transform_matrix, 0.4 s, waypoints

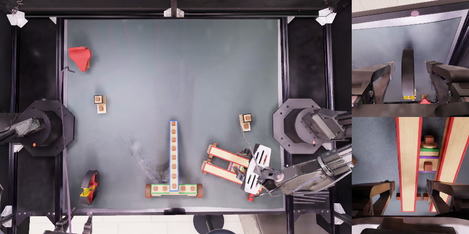R -122 -222 72, 9 24 -97, -94 34 0, 46. L -287 305 92, 49 -6 -87, 13 99 1, 48. Camera 0 -1 846, 4 -1 -100, -1 -100 1
right matrix: -0.327 -0.941 0.085 -0.122 -0.911 0.338 0.237 -0.222 -0.252 0.000 -0.968 0.072; gripper: 0.046
left matrix: -0.861 0.131 0.492 -0.287 0.117 0.991 -0.058 0.305 -0.495 0.008 -0.869 0.092; gripper: 0.048

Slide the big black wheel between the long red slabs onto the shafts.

right matrix: -0.333 -0.939 0.086 -0.118 -0.909 0.344 0.237 -0.212 -0.252 0.001 -0.968 0.040; gripper: 0.047
left matrix: -0.859 0.115 0.499 -0.268 0.104 0.993 -0.051 0.302 -0.502 0.008 -0.865 0.061
